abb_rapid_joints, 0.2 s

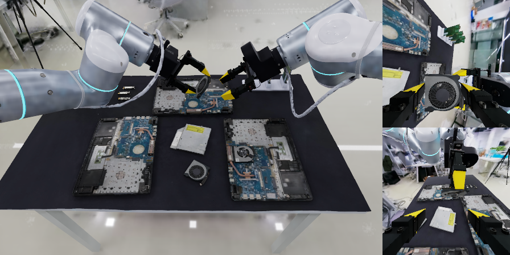R joints 6 -42 16 90 -2 43 -66, 679 -104 226, 2 82 -58, 100 -7 -6, 83. L joints -2 -51 -2 83 -12 42 0, 709 -24 231, -4 -82 -57, 5 -58 82, 69. Camera 110 11 679, 67 0 -74, -4 -100 -3
T_ROB_R: MoveAbsJ [5.8,-42.0,16.1,89.7,-2.4,42.7,-66.2], vmax, fine, tool0;
T_ROB_R: g_MoveTo 83.5;
T_ROB_L: MoveAbsJ [-1.9,-50.9,-2.1,82.6,-12.5,42.5,-0.4], vmax, fine, tool0;
T_ROB_L: g_MoveTo 69.2;

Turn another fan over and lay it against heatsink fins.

T_ROB_R: MoveAbsJ [0.0,-44.7,21.7,85.1,5.2,42.8,-72.4], vmax, fine, tool0;
T_ROB_R: g_MoveTo 84.6;
T_ROB_L: MoveAbsJ [4.5,-50.4,-9.2,85.7,-20.0,44.0,6.4], vmax, fine, tool0;
T_ROB_L: g_MoveTo 28.8;
